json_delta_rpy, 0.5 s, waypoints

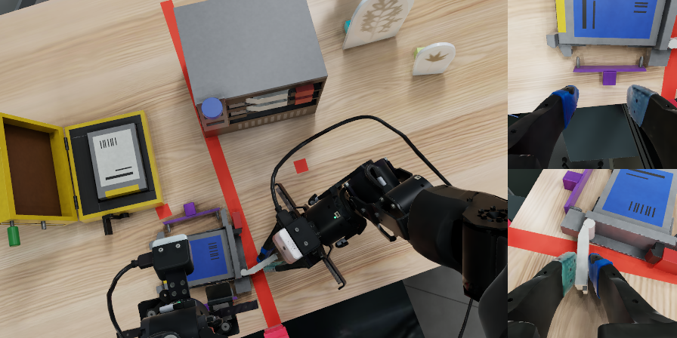R 171 -31 14, -19 84 -50, 98 22 0, 8. L 145 78 68, 14 -2 -99, -13 -99 1, 43. Camera 137 -2 817, 21 -8 -98, -35 -94 0

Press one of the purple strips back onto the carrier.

{"right": {"position": {"x": 1.7, "y": 1.5, "z": 1.0}, "rotation": {"roll": -0.1, "pitch": -0.4, "yaw": -0.2}, "grip": 0.00}, "left": {"position": {"x": -13.4, "y": -8.8, "z": -12.5}, "rotation": {"roll": 0.1, "pitch": 2.6, "yaw": 0.1}, "grip": 0.45}}
